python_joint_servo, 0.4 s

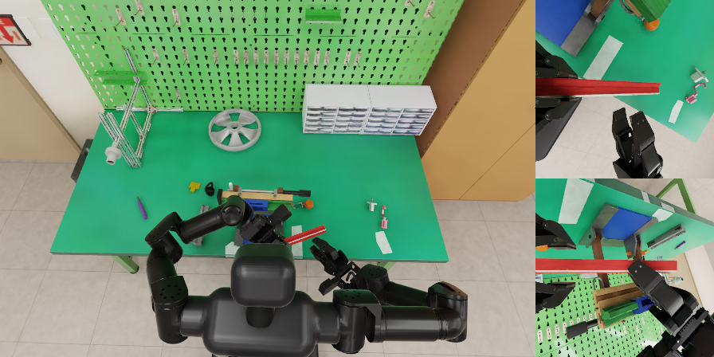R joints -36 -85 94 -124 24 0 -34, 343 -193 172, 71 69 -16, 30 -8 95, 44. L joints -53 28 -63 -109 108 68 38, 340 -71 186, 11 -56 -82, -85 -48 22, 25. Camera -151 -29 1428, 54 2 -84, 4 -100 0
right.servo_j([-0.621, -1.488, 1.645, -2.165, 0.425, 0.008, -0.599])
right.gripper.move(0.044)
left.servo_j([-0.933, 0.488, -1.099, -1.909, 1.889, 1.195, 0.668])
left.gripper.move(0.025)

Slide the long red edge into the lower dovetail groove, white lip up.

right.servo_j([-0.634, -1.425, 1.629, -2.144, 0.406, 0.037, -0.565])
right.gripper.move(0.045)
left.servo_j([-0.936, 0.489, -1.102, -1.909, 1.889, 1.193, 0.667])
left.gripper.move(0.011)
